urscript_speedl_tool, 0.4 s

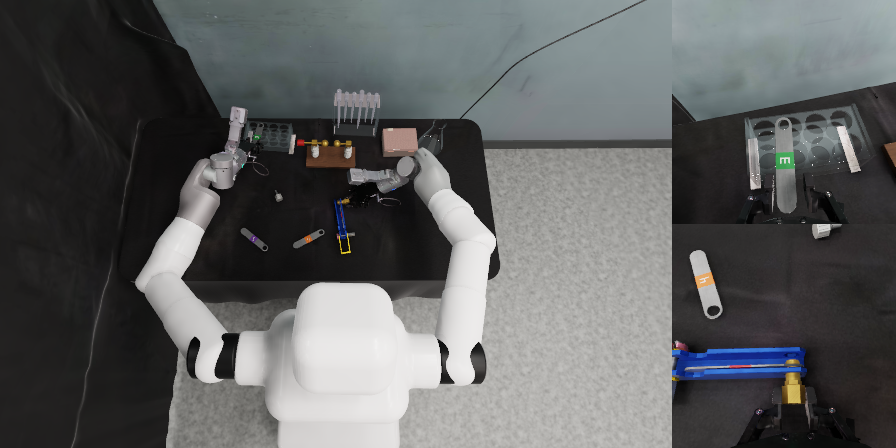R 62 1222 507, -71 70 -10, -14 0 99, 21. L -256 1136 674, 15 64 75, 98 -1 -19, 30. Camera 1245, 1 94 33, 100 -1 0

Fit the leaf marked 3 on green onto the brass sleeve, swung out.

speedl(in_tool([0.000, 0.000, 0.000, 0.00, 0.00, 0.00]), a=5) # right
rq_move(255) # right
speedl(in_tool([-0.003, -0.004, 0.003, 0.01, -0.01, 0.03]), a=5) # left
rq_move(145) # left
